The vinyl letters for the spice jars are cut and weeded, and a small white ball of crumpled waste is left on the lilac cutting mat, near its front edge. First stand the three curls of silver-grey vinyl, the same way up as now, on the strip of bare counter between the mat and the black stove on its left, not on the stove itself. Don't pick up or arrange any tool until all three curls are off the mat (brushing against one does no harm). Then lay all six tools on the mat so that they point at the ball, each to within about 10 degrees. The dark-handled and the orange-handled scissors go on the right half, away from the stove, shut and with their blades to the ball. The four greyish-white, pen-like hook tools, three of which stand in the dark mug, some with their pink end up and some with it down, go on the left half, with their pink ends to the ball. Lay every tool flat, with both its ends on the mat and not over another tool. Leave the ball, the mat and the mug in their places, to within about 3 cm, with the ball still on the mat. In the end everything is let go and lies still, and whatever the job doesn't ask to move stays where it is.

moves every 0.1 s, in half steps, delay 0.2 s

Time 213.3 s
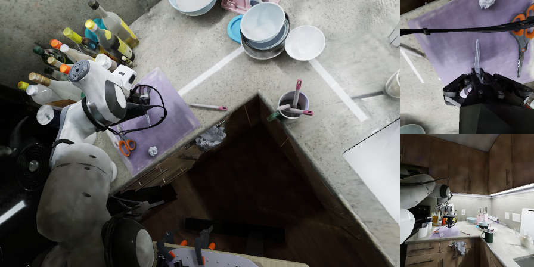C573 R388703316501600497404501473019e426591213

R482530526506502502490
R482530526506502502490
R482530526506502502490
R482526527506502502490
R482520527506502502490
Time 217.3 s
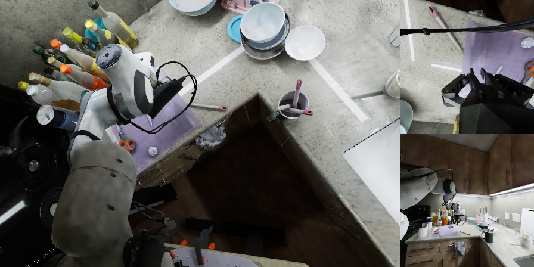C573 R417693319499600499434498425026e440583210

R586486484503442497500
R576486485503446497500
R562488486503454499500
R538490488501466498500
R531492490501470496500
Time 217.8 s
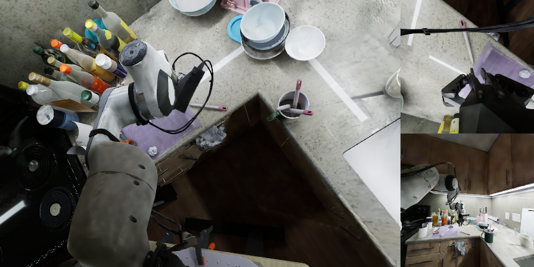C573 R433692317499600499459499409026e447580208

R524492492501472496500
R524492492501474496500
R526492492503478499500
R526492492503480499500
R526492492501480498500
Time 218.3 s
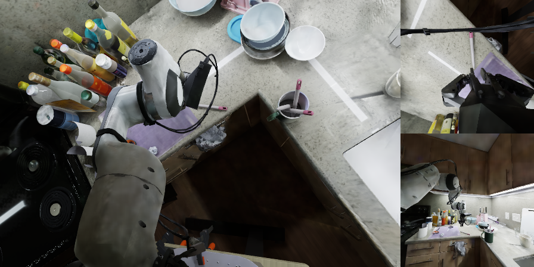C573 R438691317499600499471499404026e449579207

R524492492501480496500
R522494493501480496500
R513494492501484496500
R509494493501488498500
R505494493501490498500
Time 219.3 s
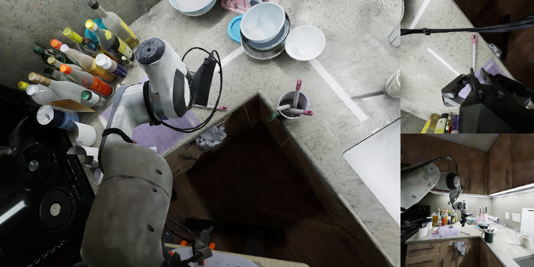C573 R442691316500600499480499402026e451578206

hold
hold
hold
R497502503
R497502503
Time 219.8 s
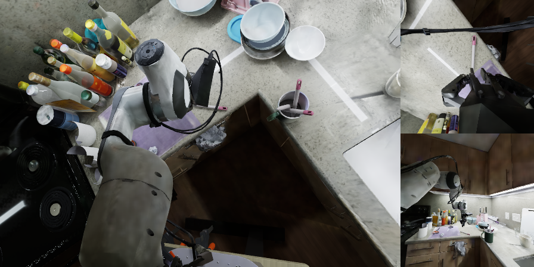C573 R443690315500600499482499402026e452578206

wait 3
R499528502500500500510
R499554504500502500510
R499554504500502500507
R500566506
R502566507
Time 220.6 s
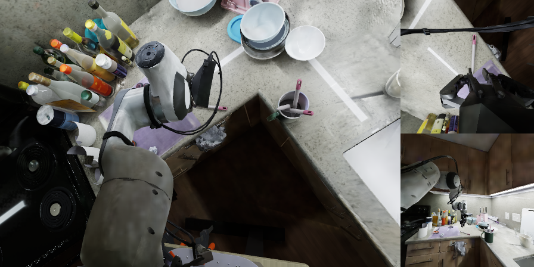C573 R442693315500600500483499401036e452579206

R503562510
R503548510
R503542510
R503536510
R503534510
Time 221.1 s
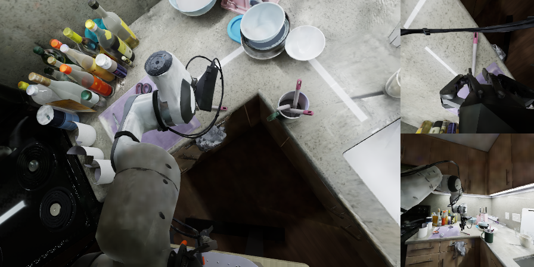C573 R442702315499600499483499401036e452582209

R503532510
R503532510501506496500
R503532510501506496500
R503532510501506496500
R501530509
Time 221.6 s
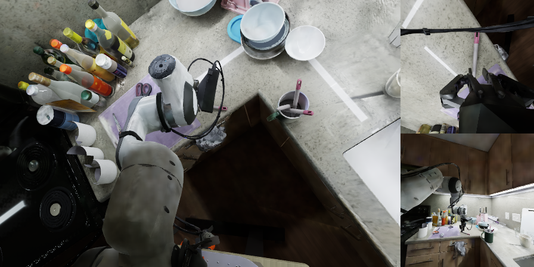C573 R442706315499600500483500401036e453584210

R501524509
R501518509
R501512509
R501510509
R501510509
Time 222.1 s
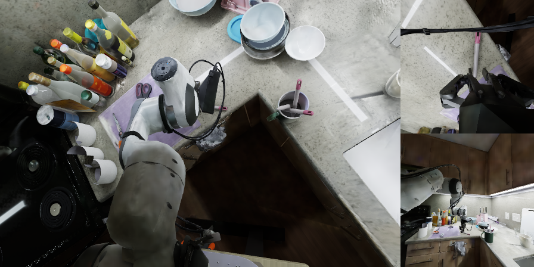C573 R442709315499600500483500402036e453585211

R501508509
R501504509
R502502507
R502500505
hold
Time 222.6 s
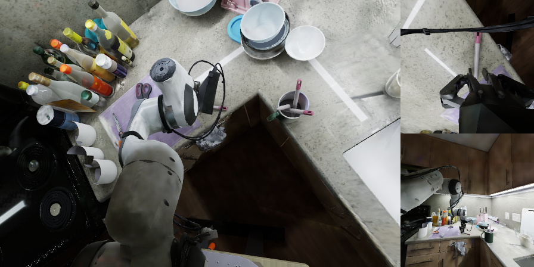C573 R442710316500600500481500402036e452586212

hold
hold
hold
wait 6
R499498497497498501464
R499498497497498501464
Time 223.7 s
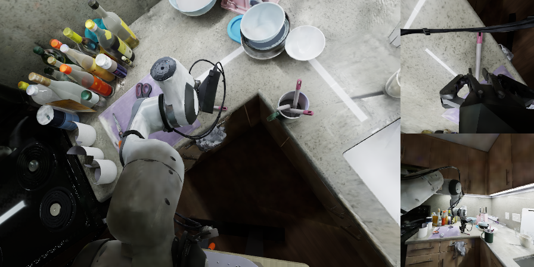C573 R443710316500600501481501402036e452586212

R498498499499498502467
R497498501500498500477
R497498501500498500486
R497498501500498500488
R500498500499500502488
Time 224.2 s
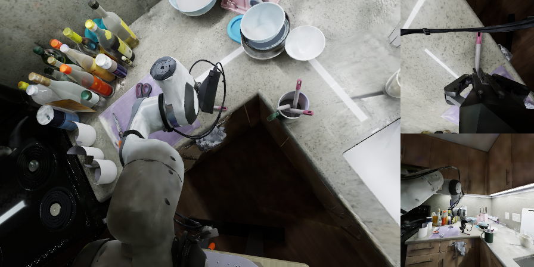C573 R443710316501600500481500402012e452586212

R500500500500500500488
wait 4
R496456499
R492410499500502500490
R463408497500512500490
R434418493499520502490
R411446487499530502490
R397474484499534502490
R393490485499536502490
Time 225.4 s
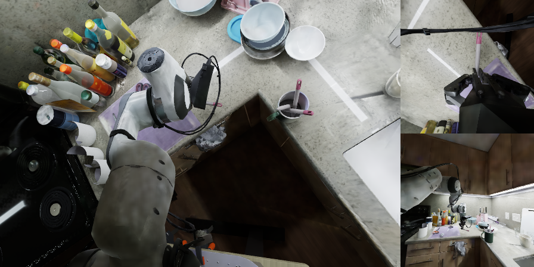C573 R436698317501600500476500403012e449583210

R396494488499538502490
R428494489499530502490
R432494493499530502490
R429494496500534500490
R418494498500538500490
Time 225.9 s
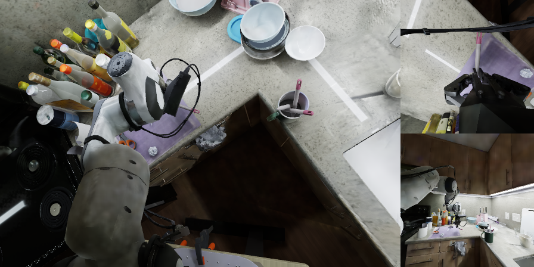C573 R418698316500600500461500408012e442582209

R432496499500530500490
R426498499497530501490
R423502500497532501490
R414504503499536502490
R430504505500530500490
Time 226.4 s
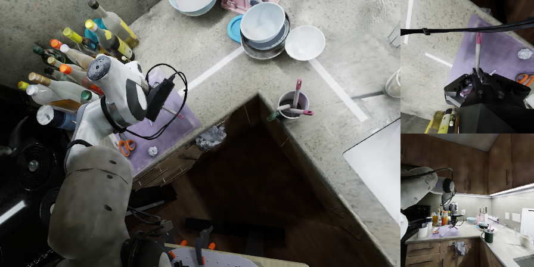C573 R405696314500600500447500415012e437583209

R425504503500530500490
R420504503500532500490
R411502504499536502490
R430502505499530502490
R426502505499530502490
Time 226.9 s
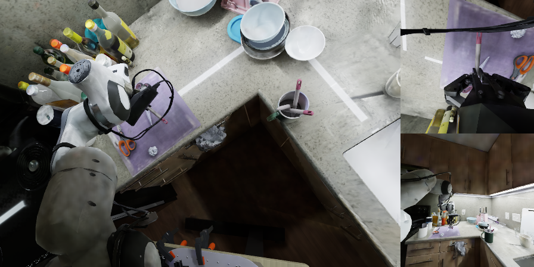C573 R390696314501600500434501425012e430585210

R421504506498532499490
R411504506498536499490
R426504505500530500490
R436522507500526500490
R453538507499522502490
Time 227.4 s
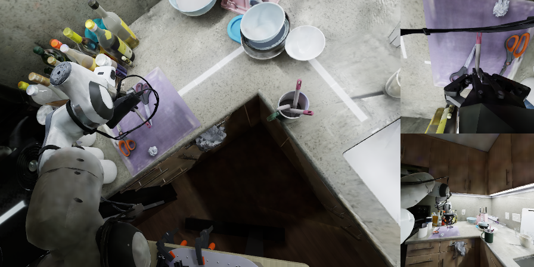C573 R376696314501600500423500436012e424590211

R461546507499520502490
R471540509499518502490
R478536509502514501490
R483532511502510501490
R488528510502508501490
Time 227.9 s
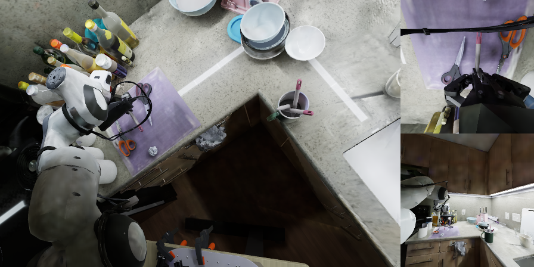C573 R370703313501600499419500442012e420595213

R490526511504508501490
R490524511504508501490
R490524511504508501490
R490522511504508501490
R489522513504508501490
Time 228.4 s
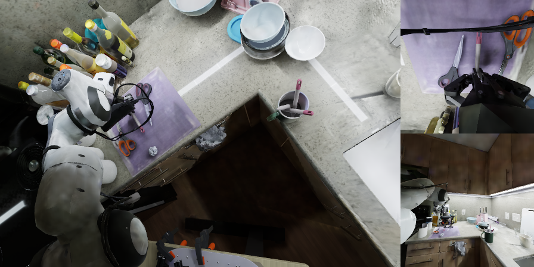C573 R370707313501600498418500442012e419598214

R489516513506508502490
R489510513506508502490
R490506511506506502490
R490504509504506501490
R490502509504506501490
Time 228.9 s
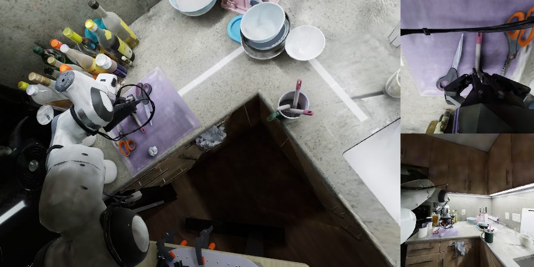C573 R369709313501600498418500442012e419599215

R490502509504506501490
R491504507504506501490
R492504504
R497502503
R500502500
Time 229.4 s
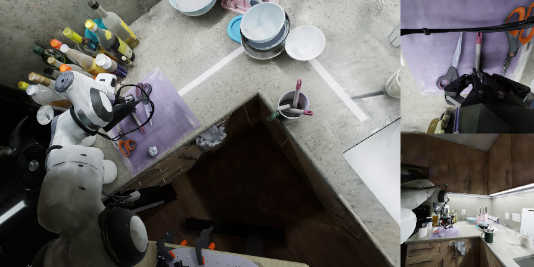C573 R368710314501600500417501444012e418599214

hold
hold
R502500501499500502514
R502500501499500502510
R502500501500500500510
